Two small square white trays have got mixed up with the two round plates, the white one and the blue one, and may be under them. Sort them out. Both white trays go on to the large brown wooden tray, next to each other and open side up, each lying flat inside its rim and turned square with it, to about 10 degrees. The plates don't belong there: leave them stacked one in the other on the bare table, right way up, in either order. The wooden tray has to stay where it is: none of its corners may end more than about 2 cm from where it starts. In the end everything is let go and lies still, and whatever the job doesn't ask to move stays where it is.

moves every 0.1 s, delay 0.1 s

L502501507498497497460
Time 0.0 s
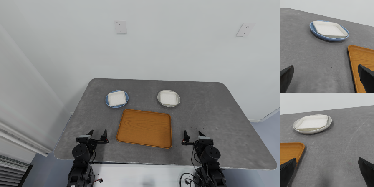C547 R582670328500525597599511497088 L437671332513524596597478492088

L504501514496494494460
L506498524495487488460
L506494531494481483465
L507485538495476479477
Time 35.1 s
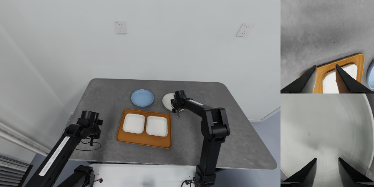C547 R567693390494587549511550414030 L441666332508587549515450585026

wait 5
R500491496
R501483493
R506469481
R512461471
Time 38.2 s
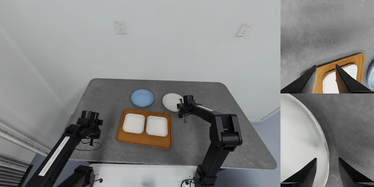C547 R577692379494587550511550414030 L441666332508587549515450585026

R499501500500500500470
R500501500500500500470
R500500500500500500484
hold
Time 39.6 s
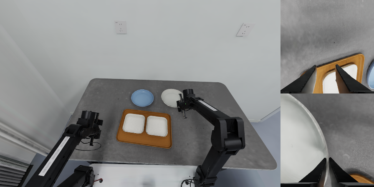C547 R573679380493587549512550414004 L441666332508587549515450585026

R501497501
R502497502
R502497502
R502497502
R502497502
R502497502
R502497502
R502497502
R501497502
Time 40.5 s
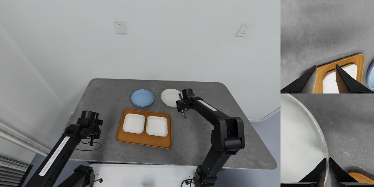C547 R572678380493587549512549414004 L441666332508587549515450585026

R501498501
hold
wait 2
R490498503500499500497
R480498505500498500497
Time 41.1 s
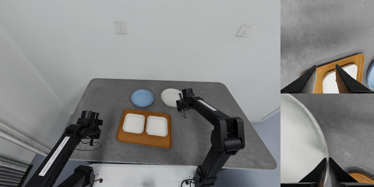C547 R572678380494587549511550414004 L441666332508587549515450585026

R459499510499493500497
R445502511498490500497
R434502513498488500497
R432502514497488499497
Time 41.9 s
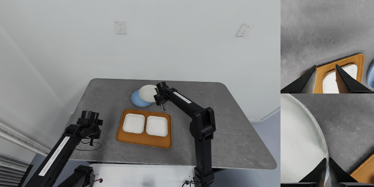C547 R529676392481587545534549420004 L441666332508587549515450585026

R470527504497494498497
R488532501498497499497
R498526501
R498519502
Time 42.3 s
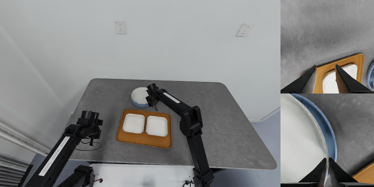C547 R518685394479589542540546421004 L441666332508587549515450585026

R498511501
R499507500
R499506499
R500506499
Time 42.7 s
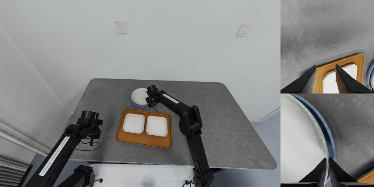C547 R518687395479588542540547421004 L441666332508587549515450585026

R500505499
R499505499
R499505499
R500505499
R500505499
R499505499
R500505499
R500505499
R500505499
R500505499499499499519
R499504499499499499519
R501495496499499499514
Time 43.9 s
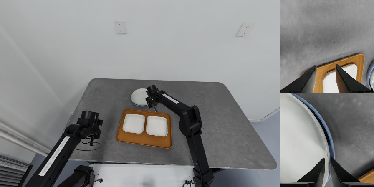C547 R518687395479588542540547422014 L441666332508587549515450585026

R504486492
R511472478
R516461468
R523465454
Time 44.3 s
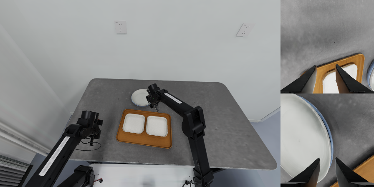C547 R520679390479588543540548422021 L441666332508587549515450585026

R528474445
R527484446
R523486454
R517491466
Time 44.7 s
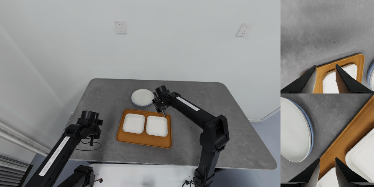C547 R529668372479588542540547422021 L441666332508587549515450585026

R513494473
R507499484
R503501492
R501503497
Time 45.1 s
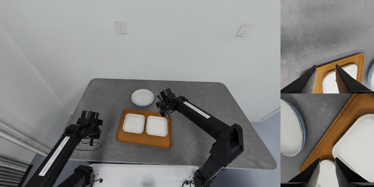C547 R533665364479588543540548422021 L441666332508587549515450585026

R501503497
R501503497
R501503497
R501503497
R501503497
R501502498
hold
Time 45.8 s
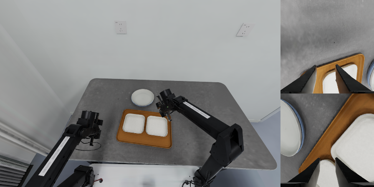C547 R533665363479588542541547422021 L441666332508587549515450585026

hold
hold
hold
hold
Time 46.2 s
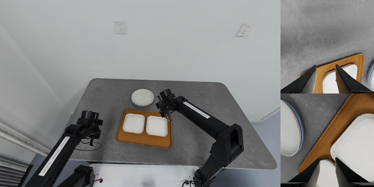C547 R533666363479588542541547422021 L441666332508587549515450585026

hold
hold
hold
hold
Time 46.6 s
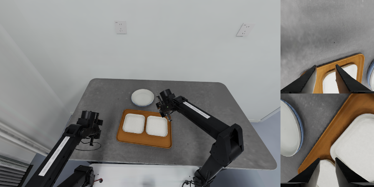C547 R533666363479588542541547422021 L441666332508587549515450585026

hold
hold
hold
hold
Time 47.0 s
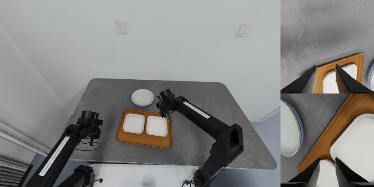C547 R533666363479588542541547422021 L441666332508587549515450585026

done
